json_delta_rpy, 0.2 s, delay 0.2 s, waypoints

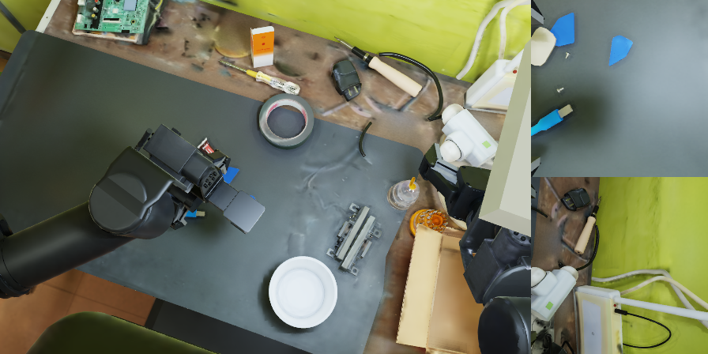R 463 -219 225, 80 13 -59, 15 -99 -1, 107. L 300 154 41, -1 0 -100, -97 26 1, 107. Camera 157 -23 873, 25 10 -96, 36 -93 0

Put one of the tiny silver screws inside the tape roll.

{"left": {"position": {"x": 0.5, "y": 0.2, "z": -3.1}, "rotation": {"roll": -0.1, "pitch": -0.1, "yaw": 0.1}, "grip": 0.36}}
